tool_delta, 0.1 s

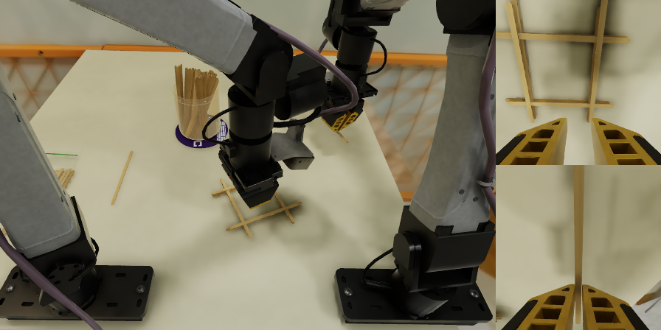R 194 399 500, 1 100 -7, 94 1 34, 4. L 12 391 310, 2 100 0, 46 0 -89, 20. Camera 454, 2 72 69, 100 -3 0

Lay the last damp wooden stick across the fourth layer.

R508501474498507500498 L438438476501500474500
